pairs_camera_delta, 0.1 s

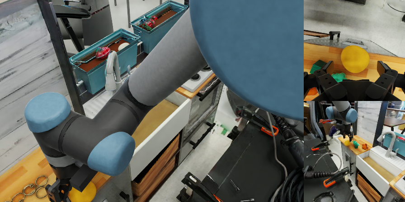R -184 214 669, 0 69 73, -50 63 -60, 85. Camera 807, 0 -69 -72

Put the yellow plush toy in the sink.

position x=+0 y=+25 z=+25 rotation rx=-0.3 ry=+0.1 rz=-0.1 grip=+1
